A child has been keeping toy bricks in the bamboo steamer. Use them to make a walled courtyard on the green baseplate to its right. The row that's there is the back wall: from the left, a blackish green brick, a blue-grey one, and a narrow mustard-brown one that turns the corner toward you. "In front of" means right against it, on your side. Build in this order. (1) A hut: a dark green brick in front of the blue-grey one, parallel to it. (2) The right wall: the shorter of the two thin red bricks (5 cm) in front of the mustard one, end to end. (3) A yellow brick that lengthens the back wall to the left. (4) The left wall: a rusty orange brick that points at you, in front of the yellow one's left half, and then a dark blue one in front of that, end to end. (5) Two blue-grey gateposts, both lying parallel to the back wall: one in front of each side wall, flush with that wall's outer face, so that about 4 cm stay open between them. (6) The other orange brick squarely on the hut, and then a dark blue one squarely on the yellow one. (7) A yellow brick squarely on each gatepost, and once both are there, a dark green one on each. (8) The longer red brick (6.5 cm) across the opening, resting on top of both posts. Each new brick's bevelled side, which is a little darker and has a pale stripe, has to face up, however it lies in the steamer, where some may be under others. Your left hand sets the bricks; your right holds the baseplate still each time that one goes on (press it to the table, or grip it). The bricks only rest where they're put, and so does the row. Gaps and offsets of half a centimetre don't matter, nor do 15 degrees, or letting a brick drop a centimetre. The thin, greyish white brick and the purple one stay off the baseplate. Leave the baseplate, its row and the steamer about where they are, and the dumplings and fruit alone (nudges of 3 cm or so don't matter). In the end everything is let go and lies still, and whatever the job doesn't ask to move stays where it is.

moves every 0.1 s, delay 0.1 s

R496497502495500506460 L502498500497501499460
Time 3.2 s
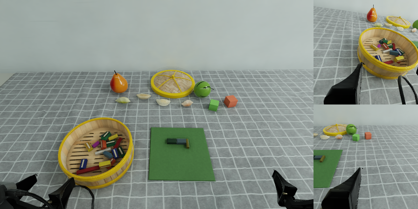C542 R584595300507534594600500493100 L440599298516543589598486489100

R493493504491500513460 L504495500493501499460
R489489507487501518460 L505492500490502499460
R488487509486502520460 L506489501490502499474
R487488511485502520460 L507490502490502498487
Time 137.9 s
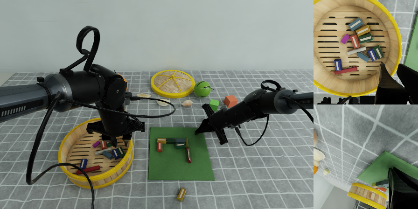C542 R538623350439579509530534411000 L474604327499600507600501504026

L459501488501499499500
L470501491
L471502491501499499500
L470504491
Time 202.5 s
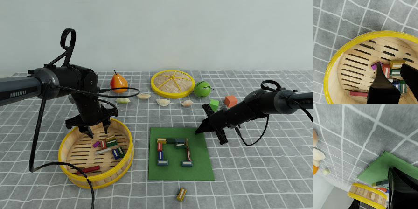C542 R538623350439579509530534411000 L453611342497600507593500536039

L501499502
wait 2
L500504501500500500495
L500509500500500500495
L500514501500500500490
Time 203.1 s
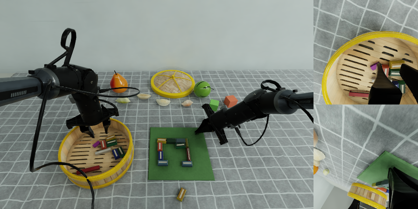C542 R538623350439579509530534411000 L454611342498600507593499536036

L499518500500500500490
L499519498499500500490
L499519498499500501490
L499515497498500501490
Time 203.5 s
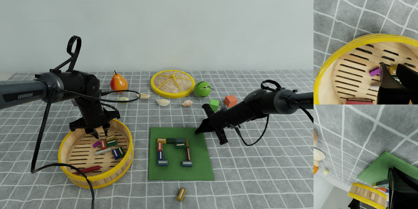C542 R538623350439579509530534411000 L454616344498600509593498536021

L498512497498500501491
L499508493499500500493
L501506490499500500494
L502504487499500501495
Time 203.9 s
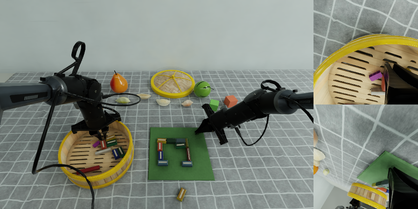C542 R538623350439579509530534411000 L454619343498600508593499536007

L503501486
L504499486
L505498486
L503497489
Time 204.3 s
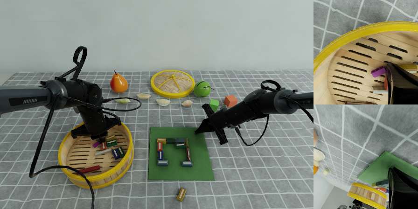C542 R538623350439579509530534411000 L455620340498600507593499537000

L502497491
L501497494
L500498495
L500492496
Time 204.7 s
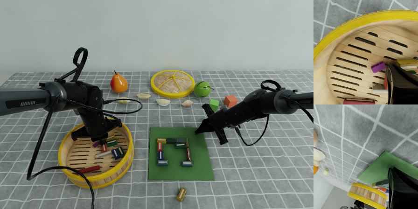C542 R538623350439579509530534411000 L456620338498600507593499537000

L499486496
L498470498508500504500
L496456500515500507500
L500465491519500509500
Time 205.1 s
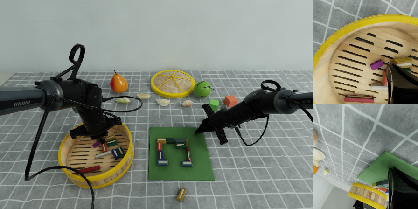C542 R538623350439579509530534411000 L456615339497599512593498537000

L503483481517499509500
L505498477515499508500
L504501484511499505500
L503499489510500504500
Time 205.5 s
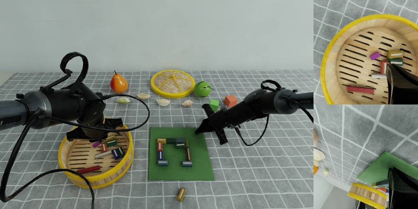C542 R538623350439579509530534411000 L457609334488595529593500537000

L503499490509500503500
L503499490509500503500
L502500490508500503500
L502499491507501503500
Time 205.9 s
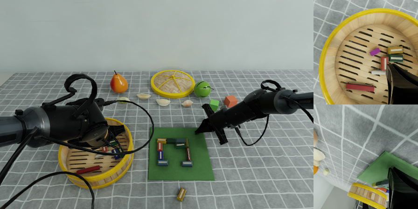C542 R538623350439579509530534411000 L459610331485591538593500537000

L502499491507501503500
L502499491507501503500
L501499493506500502500
L499498496504500501500
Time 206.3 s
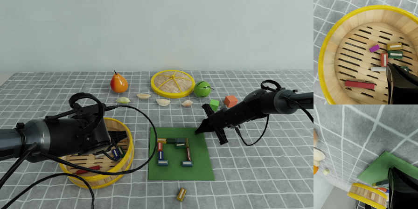C542 R538623350439579509530534411000 L460610329483588544593500536000

L498498498
L498498498
L498498498
L498498497
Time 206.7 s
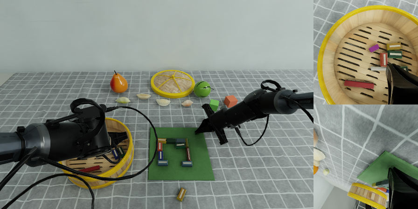C542 R538623350439579509530534411000 L460610329482587545593500536000

L499499498
R500502499
hold
hold
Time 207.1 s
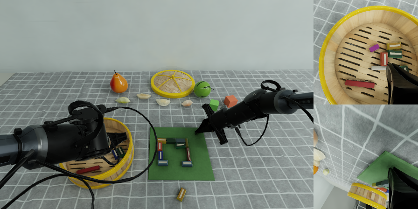C542 R538623350439579509530534411000 L460610328483587546593500536000

hold
L498507505496501498522
R501502499 L497512509493501497522
R501502499 L496515512491501496513
L499512510492501497500
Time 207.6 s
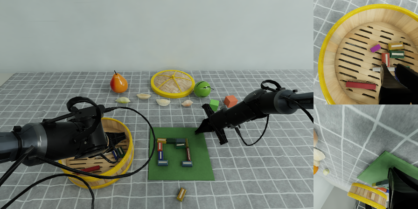C542 R538623350439579509530534411000 L459611329484589543594500535021

L501511507496501498500
L502511505
L502510504
L501511503
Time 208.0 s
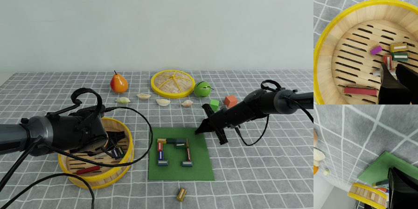C542 R538623350439579509530534411000 L459614331487591539594499534022

L499513501
L498512500
L498511499
L499511499
